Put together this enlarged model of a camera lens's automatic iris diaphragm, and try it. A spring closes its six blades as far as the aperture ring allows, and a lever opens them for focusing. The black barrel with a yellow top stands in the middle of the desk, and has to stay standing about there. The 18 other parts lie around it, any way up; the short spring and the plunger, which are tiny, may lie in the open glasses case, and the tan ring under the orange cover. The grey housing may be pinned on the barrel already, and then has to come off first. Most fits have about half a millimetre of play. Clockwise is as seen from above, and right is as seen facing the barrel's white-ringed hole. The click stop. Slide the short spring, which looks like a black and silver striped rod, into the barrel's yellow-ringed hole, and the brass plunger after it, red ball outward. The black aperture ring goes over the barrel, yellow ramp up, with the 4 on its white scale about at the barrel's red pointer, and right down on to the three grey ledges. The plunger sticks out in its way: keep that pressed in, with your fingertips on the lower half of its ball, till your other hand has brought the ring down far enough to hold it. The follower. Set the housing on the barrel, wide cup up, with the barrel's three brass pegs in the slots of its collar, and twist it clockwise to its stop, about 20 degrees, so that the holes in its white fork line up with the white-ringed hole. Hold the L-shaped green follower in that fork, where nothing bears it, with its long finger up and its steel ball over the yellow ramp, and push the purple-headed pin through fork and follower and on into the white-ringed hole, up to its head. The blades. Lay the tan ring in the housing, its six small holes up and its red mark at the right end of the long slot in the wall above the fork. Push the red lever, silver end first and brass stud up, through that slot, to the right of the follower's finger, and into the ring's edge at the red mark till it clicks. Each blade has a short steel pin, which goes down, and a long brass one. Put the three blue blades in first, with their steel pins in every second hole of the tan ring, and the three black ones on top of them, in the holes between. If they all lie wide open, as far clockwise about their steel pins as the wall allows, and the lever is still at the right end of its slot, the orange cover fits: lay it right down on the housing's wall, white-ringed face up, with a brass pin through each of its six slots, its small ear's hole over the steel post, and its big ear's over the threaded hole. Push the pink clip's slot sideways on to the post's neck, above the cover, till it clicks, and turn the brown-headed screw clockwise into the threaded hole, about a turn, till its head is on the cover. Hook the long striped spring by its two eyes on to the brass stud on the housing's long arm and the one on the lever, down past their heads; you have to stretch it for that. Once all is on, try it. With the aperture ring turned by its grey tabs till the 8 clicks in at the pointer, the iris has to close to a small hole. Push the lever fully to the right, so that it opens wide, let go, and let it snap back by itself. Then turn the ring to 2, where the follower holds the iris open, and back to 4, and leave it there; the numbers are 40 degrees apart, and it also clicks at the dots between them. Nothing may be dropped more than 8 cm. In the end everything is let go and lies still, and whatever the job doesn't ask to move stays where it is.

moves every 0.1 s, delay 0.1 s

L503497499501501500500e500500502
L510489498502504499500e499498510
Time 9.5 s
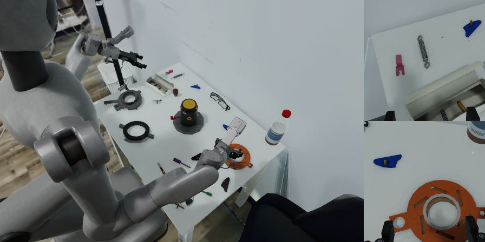C551 R546684367546560566581503441072e447675297 L450680493576557531537502407071e362676414

L519476494504509498500e497496520
L527466490506513497500e496492530
L532459485508516497500e494488537
L532457479510518498500e493483544
L529456473510520500500e491477548
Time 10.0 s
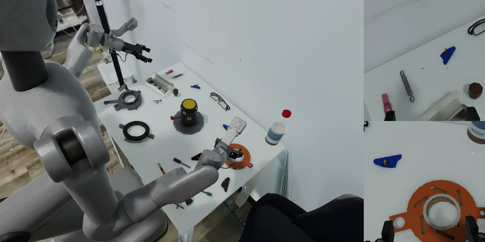C551 R546684367546560566581503441071e447675297 L462665487584551519517509402071e360671427

L524460469510522503500e490469552
L516465466510522505500e488462552
L506474467509521508500e485455549
L496483470508519510500e482449545
L485490477507516513500e478443538
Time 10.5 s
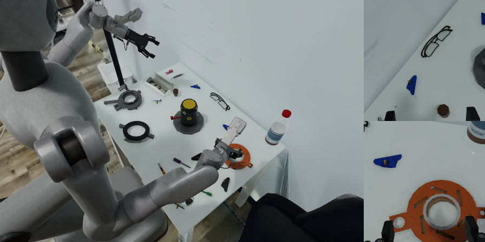C551 R546684367546560566581503441071e447675297 L470647470583556493477523405071e354653451

L475497484505513515500e475439531
L467500492503509516500e472438522
L460501500501504516500e470438512
L455500505499500515500e468441502
L452498508498496514500e468444494
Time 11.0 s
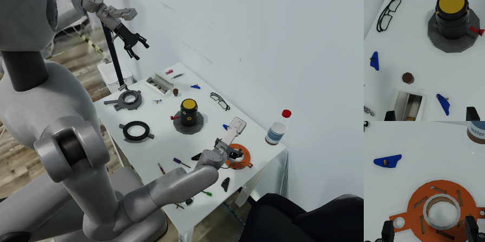C551 R546684367546560566581503441071e447675297 L454645462563575481455516412071e340623463

L452496509496494513500e468449487
L454494509494492511500e470456482
L458491510494490507500e472463478
L463489509494489505500e474469476
L468491507495490504500e479476477
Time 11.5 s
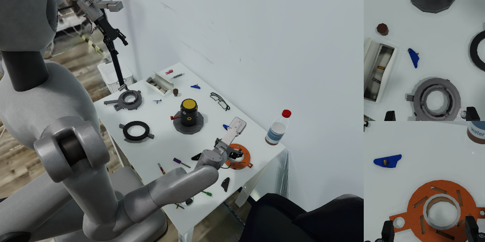C551 R546684367546560566581503441071e447675297 L432642465551583479464499407071e325600456

L474493504495492503500e483483480
L481495503496494501500e487489484
L489497502498496500500e492494490
L495499502e497498496
hold
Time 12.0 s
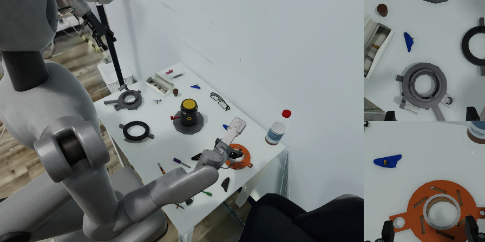C551 R546684367546560566581503441071e447675297 L422638467551583479475492404071e318593448

hold
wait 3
R500496504500499499500e503500500
R500486515501495497500e512498498
R500471529502490495500e525495497
R498459540502485492500e537491496
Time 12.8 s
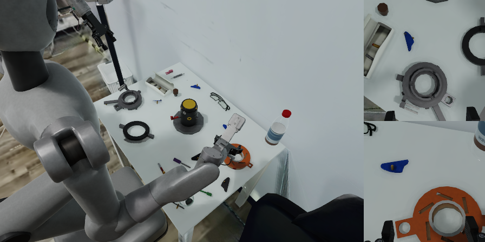C551 R545680372544558569584502445071e451674297 L422638467551584480475492403071e318593448

R493450548502481490500e546486494
R488446549500479489500e553479492
R483447545498478488500e558471489
R479451536495477488500e559461486
R480459524491479488500e558452484
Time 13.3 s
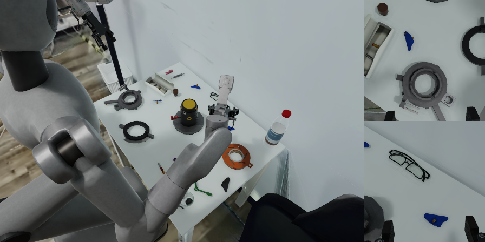C551 R537657396524552582597489479071e474664292 L422638467551584480475492403071e318593448

R483467510489481489500e553444480
R489476495486485491500e544437476
R499484479484491493500e533432472
R508486465484496496500e521431468
R517487453485501498500e508432465
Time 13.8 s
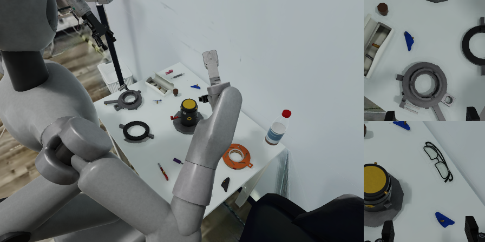C551 R528645396506568573597477512071e495635281 L422638467551584480475492403071e318593448

R522486444487506500500e495437462
R523484437490510503500e483444461
R523482434493513505500e474454462
R521480435497515506500e468463464
R516480440500516506500e465473467
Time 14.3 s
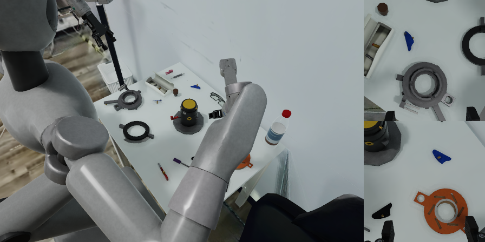C551 R535640367507581558599488504071e490608263 L422638467551584480475492403071e318593448

R512481445503515506500e464482472
R507485453504513506500e466489477
R505488462504512505500e471494482
R503490473504509504500e478498487
R502494484503505502500e487499493
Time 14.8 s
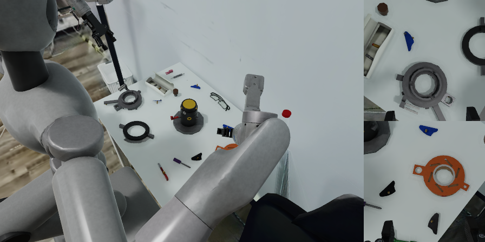C551 R538633344511579560598500482071e475600251 L422638467551584480475492403071e318593448

R501497493e494500497
R501499498
hold
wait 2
R493506512503496501500 L509503491498500499500
R486512524505491501500 L518507483497501498500
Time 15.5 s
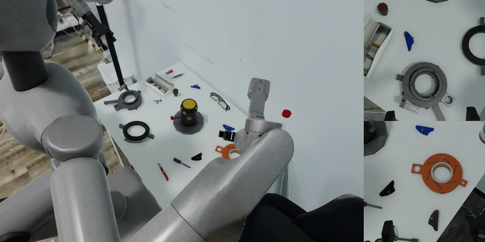C551 R538632342511577563598502480071e473600250 L422639467551583479476491403071e318593448

R484514525504490501500 L520508481497502498500
R484514526505490501500 L520507481497502498500
R483516528505489501500 L521507479497502498500
R483515525504490501500 L519507481497502498500
R483515526505490501500 L519507481497502497500
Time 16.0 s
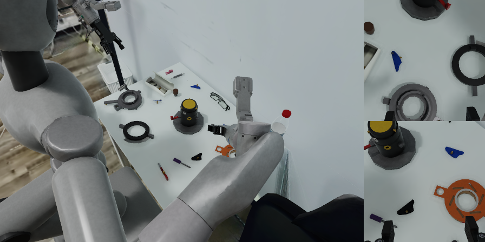C551 R530638355499571571600504498071e476601252 L432642458554580474473487404071e322598453

R482516528505490501500 L521508480496502497500
R483516525504490502500 L519507481497502498500
R483515526505490502500 L519508480497502498500
R483516528505490501500 L521508479496502498500
R484515525504490501500 L519508480496502498500
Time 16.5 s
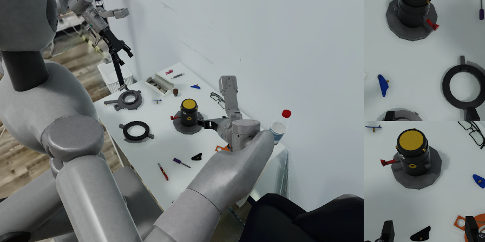C551 R522645369485564576599504516071e483603256 L442646448557576469470484406071e328604458

R484515525505490502500 L519508480497502498500
R483516528506489502500 L520509479496502498500
R483516526504490502500 L518508480496502498500
R483515526504490501500 L519508480497501498500
R483515526505490501500 L520508480497501498500
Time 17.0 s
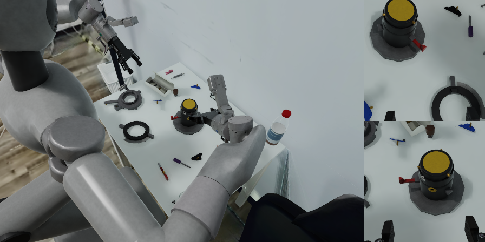C551 R515652382470556577594503534071e491607264 L452650439559572464468480407071e335611463

R483515524505491502500 L517507480496502498500
R489510514502494502500 L510504488497502499500
R491508511501495501500 L508504491
R493507512503495500500 L510504491498500499500
R491508512503495501500 L509503490
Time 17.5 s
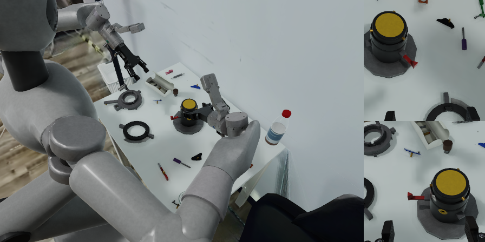C551 R509657391460551576589501546071e497611271 L459652432560569460465478409071e342616466

R493507510501496501500 L507504492498501499500
R494505508501497501500 L506503493
R495504507 L505503495e504498502
R495505505501498501500 L504502496e503496502
R496504505 L504501498500500499500
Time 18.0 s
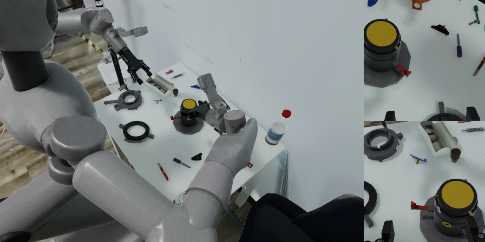C551 R506659396455548576586501551071e500614275 L462654429561568458464476410071e345618467

R496504505501498500500 L505501497
R496504505501497500500 L504502496
R497503503 L502501497
R499502501 L501501498
hold
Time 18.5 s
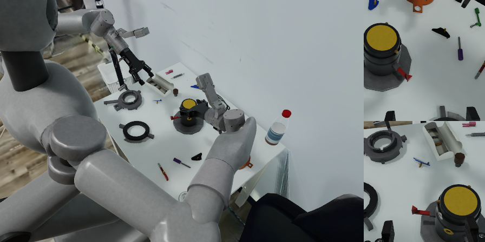C551 R505660398453547575585500553071e501615277 L464654428561567458464477410071e346618468

hold
hold
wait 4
L500494512500496504460
L499487524500491509460
L503492533502488510466
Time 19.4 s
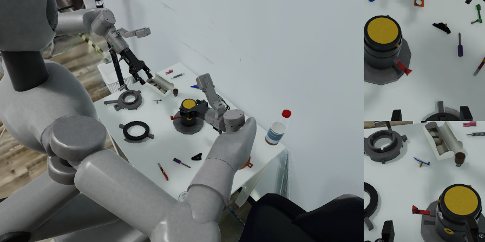C551 R505660398453547575584500554071e501615278 L463654430559570460469473409049e348618468

L504503534503488510486
L502511532503489510495e510489505
L501516531502489510500e509485505
L500509522502492507500
L501510520502493507500
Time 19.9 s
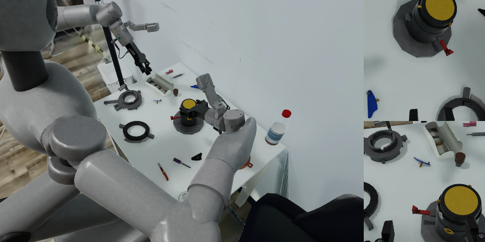C551 R505660398453547575584500554071e501615278 L463658446551582474494473404025e353615470

L501517525502491509500
L501514520501493507500e508489503
L500514520501493507500e509486503
L500517526502490509500
L501514521502492507500
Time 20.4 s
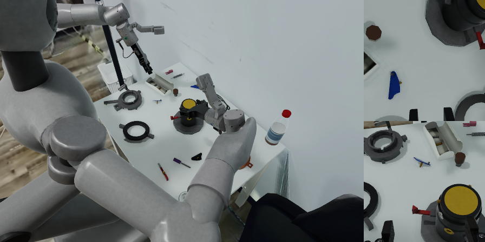C551 R505660398453547575584500554071e501615278 L463667457541590483512476404025e358611472

L501515520501493507500
L501520525501491509500
L501517521502492507500e514486502
L501517520502492507500e515484502
L500520525502491509500
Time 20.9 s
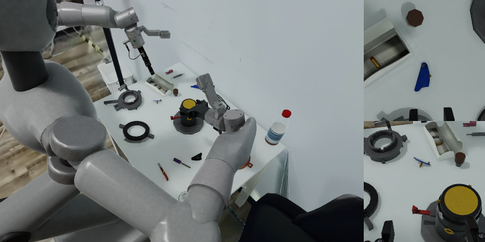C551 R505660398453547575584500554071e501615278 L463676468529595490530481406025e366609473

L500519522502492507500
L500520520501492507500
L500524523501491509500e525492500
L500523521501492508500e526490499
L501521522502493507500
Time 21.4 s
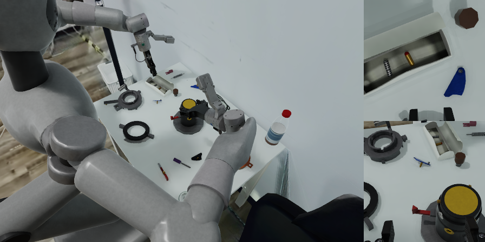C551 R505660398453547575584500554071e501615278 L463688479515599495546489412025e377606473

L501525522502492507500
L500526519501493508500
L499517511501496505500
L500515507501497503500
L500516507500497502500e512502497
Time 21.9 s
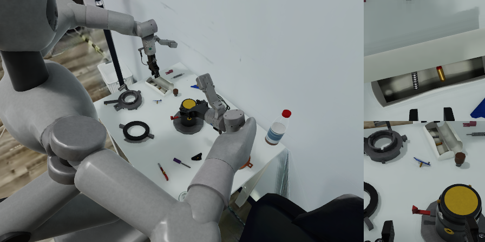C551 R505660398453547575584500554071e501615278 L463699488505600499556496417025e387608472

L500516505500498502500e512502497
L500511506501498502500
L501509504
L500508503500499501500
L500506502
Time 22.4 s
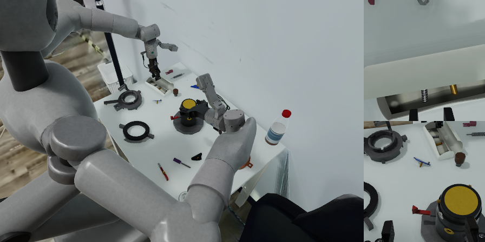C551 R505660398453547575584500554071e501615278 L463705490501600499559499419025e392610470

L501506501500499501500
L500506502
L500506502
L500505502500499500500
L501502500
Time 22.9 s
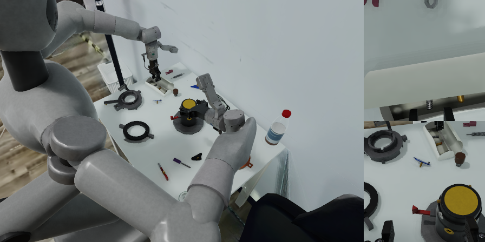C551 R505660398453547575584500554071e501615278 L463708492500600500560500420025e394611470

hold
hold
hold
L501509500500500500494
L501516500500499500494
L501515499
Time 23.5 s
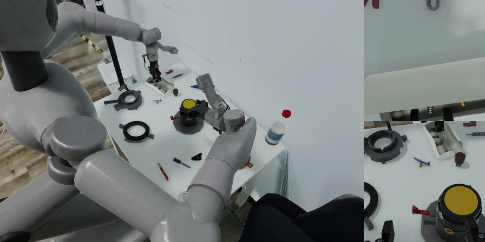C551 R505660398453547575584500554071e501615278 L463711492500600500561500421022e395613469

L501511500
L502510500
L502509499
L502507499
L502504500
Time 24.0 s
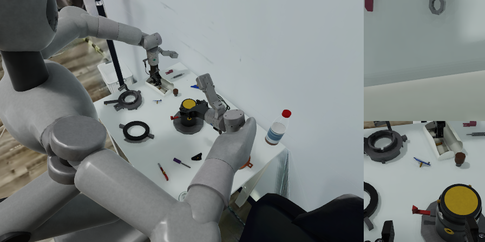C551 R505660398453547575584500554071e501615278 L463717492499600500561500421020e397616468

L502504500500500500493
L502504499500500500494
L501505499
L501504500
L501503500
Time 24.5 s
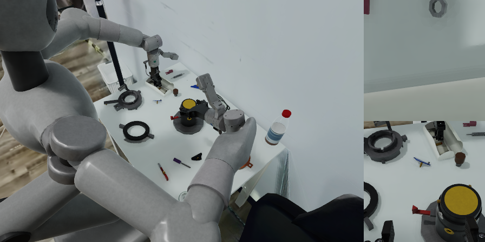C551 R505660398453547575584500554071e501615278 L463719492499600500561500421015e398618468

L501502499
hold
hold
hold
L501499500500500499486
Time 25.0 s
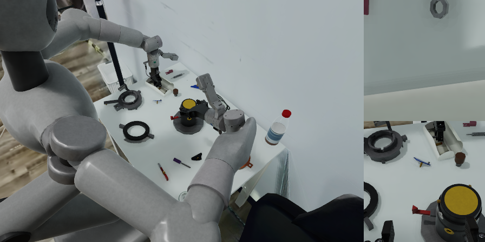C551 R505660398453547575584500554071e501615278 L463720492499600500561500421015e398618467

L501499500500500499486
L501499500500500500494
L501499500500500500495
L501499500500500500495
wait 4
R508496488502504501479 L501492501
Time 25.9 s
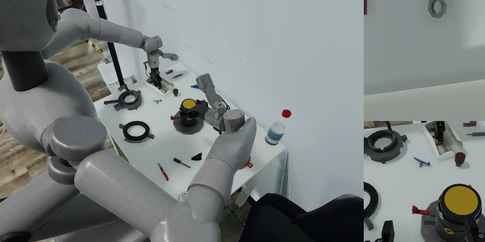C551 R505660398453547575584500554071e501615277 L463720492499600500561500421007e398618468

R516493476504507502479 L501484501
R519494474504508502486 L501483501
R518493474504507502500 L496479494501501499494
R519492471505508502500 L492473487501503499494
R518493473504507502500 L492474488501503499494
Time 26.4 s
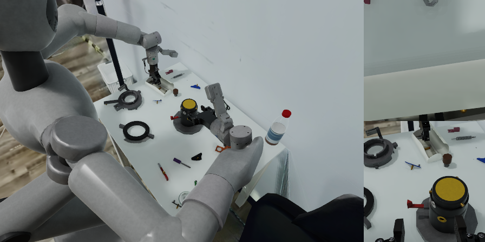C551 R512657387459539583589500545051e495612269 L462712489499600500560501420007e394613469

R517494473503507502500 L493480482502507498494
R519493471505508503500 L494484474503512498494
R518495472504508502500 L495487475503512499494
R510500484501505501500 L498488474504513499494
R503500495 L501488470505516498494
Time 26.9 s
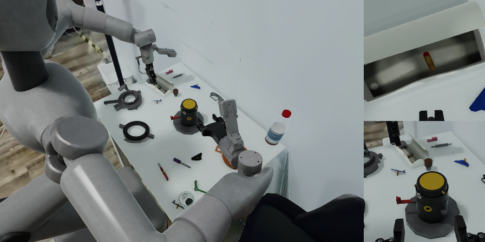C551 R520653375468531590594500534051e489607261 L460702478503600505546503411007e385607472

L501493480502511499494
L503494482502511499494
L506492476504515498494
L509490467504518497494
L511490468505518497494e509488498
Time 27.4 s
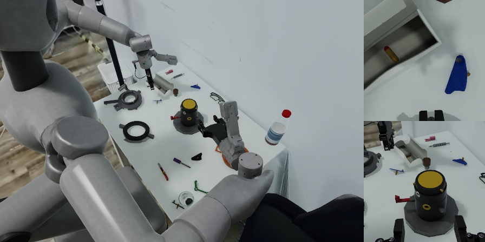C551 R520653374469531590594500533051e488607260 L461699466507599511522509403007e384605472

L512491469505518497494e512487497
L510493471505519498494
L509496471504518498494
L510496471504518498494
L513495470505518498494e519488494
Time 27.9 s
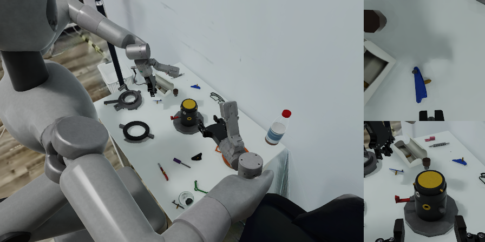C551 R520653374469531590595500533051e488607260 L467695452516597516490518402007e390601471

L514495470505518498494e522484492
L512496474505519498494
L512498474505519498494
L512499473505518499494e521487490
L513499472504518499494e524483487
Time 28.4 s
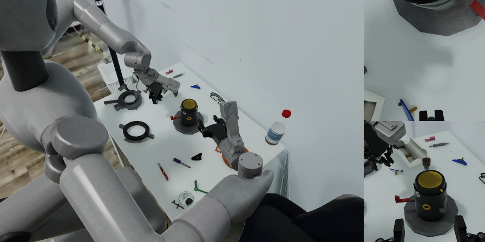C551 R520653374469531590595500533051e488607260 L474693437527595518460527413007e399597468

L514498476505518498494
L513499476505518498494
L513501475505518499494
L514501475505518499494e523484482
L516502477505518498494e523482480
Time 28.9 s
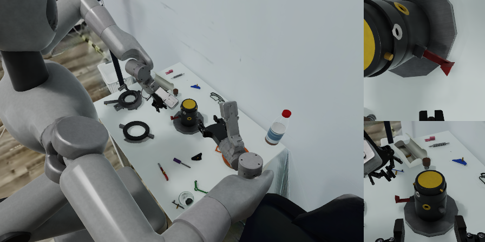C551 R520653374469531590595500533051e488607260 L482692424536592515435536433007e410592461

L517501480506518498494
L516503480506517498494
L518503480506517498494
L518505481505518499494
L520506482505518498494
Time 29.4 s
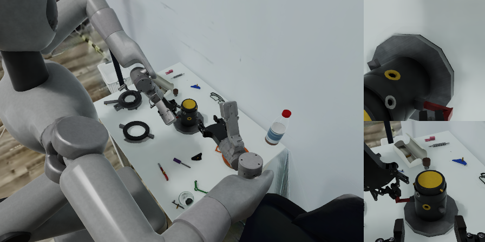C551 R520653374469531590595500533051e488607260 L492693412544589510419544462007e420586452

L522508485506517498494e515507487
L522509487506516499494e513512490
L513507490502509499494
L512507495501505499494
L513509500501505500494
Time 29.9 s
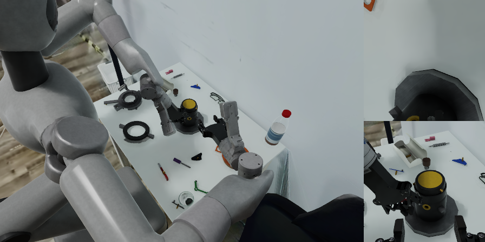C551 R520653374469531590595500533051e488607260 L502696405549587505414549487007e426589446

L510511503501504500494e502516503
L508509504501503500494e499519507
L506508500
L507504499500501500494
L506504499501502500494
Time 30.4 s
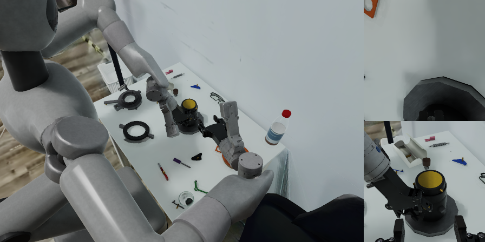C551 R520653374469531590595500533051e488607260 L507700406550587504414550493007e428594446

L505504500500502500494e499512504
L503506502500502500494e497514506
L504505500
L503502500500501500494
hold
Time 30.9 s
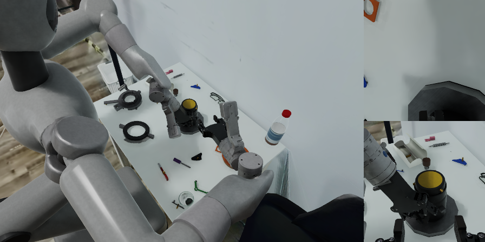C551 R520653374469531590595500533051e488607260 L509702406550586503414550496007e428598446

Le499505503
Le498505503
hold
hold
hold
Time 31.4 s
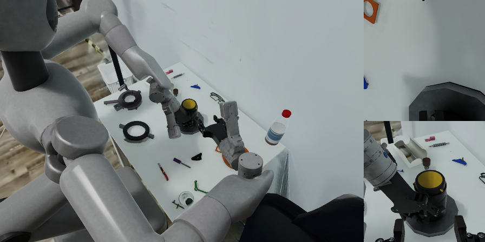C551 R520653374469531590595500533051e488607260 L509702406550586503414550497007e428599446

L499500502
L498500505
L498500504
L499500503
Le497504503
Le498504503
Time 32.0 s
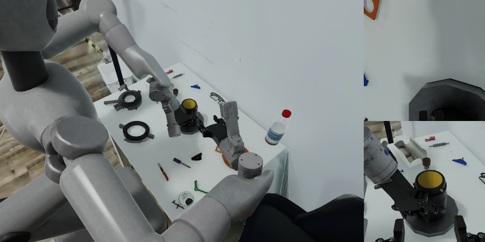C551 R520653374469531590595500533051e488607260 L509702408551586503414551496007e427599447

L499501498
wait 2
L499500500
L499500501
L499500503500501500494
L499500503
L498501505e495505506
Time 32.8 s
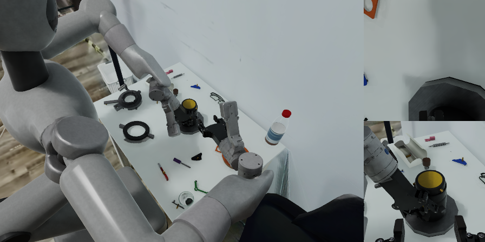C551 R520653374469531590595500533051e488607260 L509702408551586502414551497007e426600449

L498502505e495506506
L499501502
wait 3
L500500503
L500500505
L499500506
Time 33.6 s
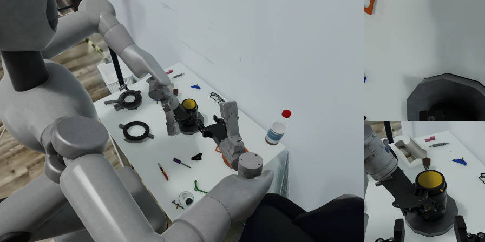C551 R520653374469531590595500533051e488607260 L509702409550586502414550497007e425601450

L499500507
L500500506
L500501505
L500501505e498503503
L500501505
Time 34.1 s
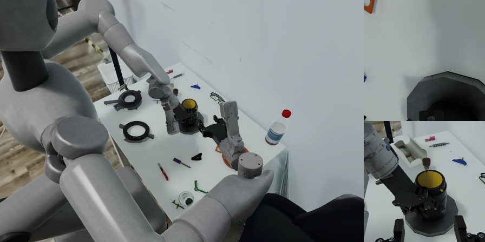C551 R520653374469531590595500533051e488607260 L508702410550586502414550497007e424601451

L500501503
hold
hold
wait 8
L500501501500500500514
L500501501500500500509
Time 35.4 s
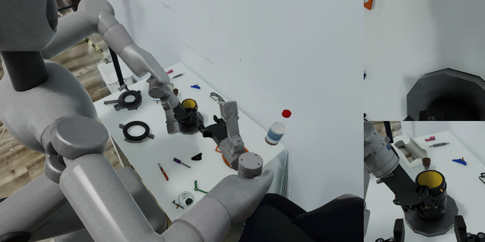C551 R520653374469531590595500533051e488607260 L508702411550586502414550497008e424602451

L500501501500500500506
hold
hold
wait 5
R501515503500498500500 L498499497500500500506
R502529506500496500500 L496499495500500500506
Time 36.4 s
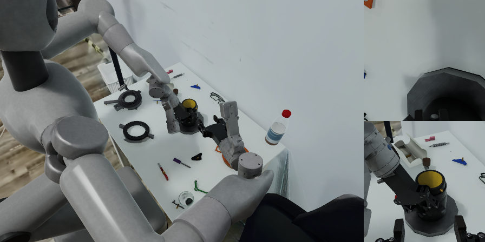C551 R521654374469531590594500533051e489608261 L508702411551586502414551497016e424602451

R501535507499495501500 L496498494
R501535508499495501500 L497492486
R501536509500495501500 L497486478
R500534508500496501500 L499483474
R500520505 L498475488500502500500
